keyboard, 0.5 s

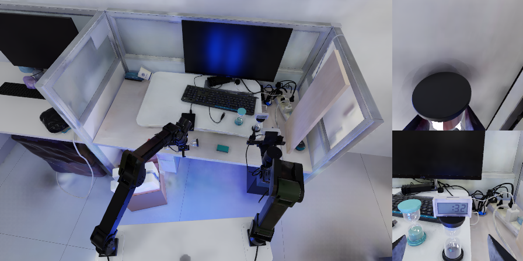R 324 811 565, 5 -1 100, 100 -2 -5, 81. L -62 965 579, 14 93 33, -10 -32 94, 35. Camera 989, 0 82 57, 100 0 0

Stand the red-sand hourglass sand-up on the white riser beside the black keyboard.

L> a15 r51 s23 i10 e11 j6 x15
